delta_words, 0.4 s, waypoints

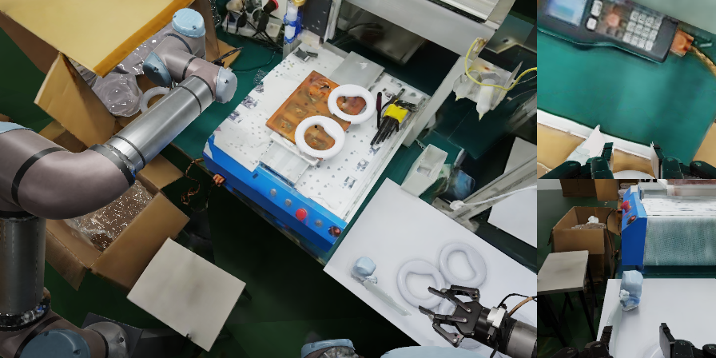R 393 862 57, -64 62 46, 59 1 81, 49. L -241 879 687, -16 99 5, -28 1 -96, 40. Camera 994, 0 91 41, 100 0 0

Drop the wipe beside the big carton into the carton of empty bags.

R right 0 tipaway 0 close 1 L left 27 down 42 away 74 tipaway 6 cw 21 tipleft 13 open 47
